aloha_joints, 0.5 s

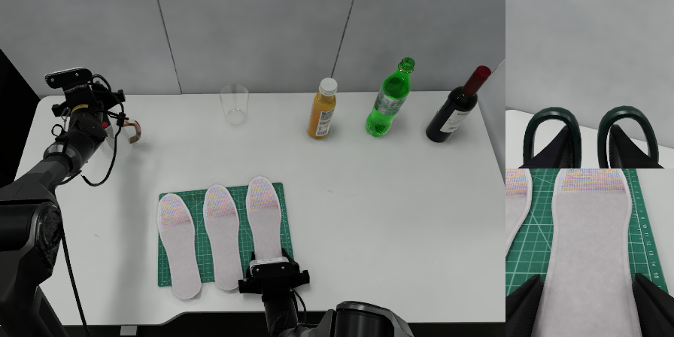R joints 80 129 -44 76 -56 -12, 241 -10 13, 86 14 -50, 15 -99 -2, 60. L joints 4 116 -76 -46 -17 39, 569 386 180, 87 27 -42, 29 -96 0, 24. Camera 21 17 855, 46 1 -89, 1 -100 -1
[0.063, 2.020, -1.322, -0.800, -0.300, 0.672, 0.24, 1.402, 2.260, -0.760, 1.333, -0.982, -0.207, 0.59]

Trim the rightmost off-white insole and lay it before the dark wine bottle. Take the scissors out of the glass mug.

[0.039, 1.858, -1.139, -0.520, -0.540, 0.398, 0.00, 1.366, 1.978, -0.729, 1.410, -0.921, -0.462, 0.19]
